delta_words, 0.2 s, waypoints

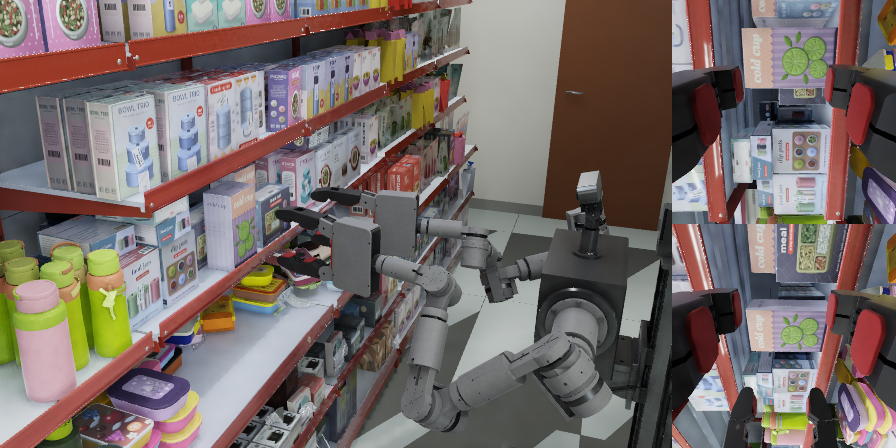R -53 646 1835, -96 0 28, 0 100 -1, 106. L -134 643 1668, -80 0 60, -3 100 -4, 106. Base. Camera 774, 0 34 94, 100 0 0

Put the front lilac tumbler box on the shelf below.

L right 0 B509496504
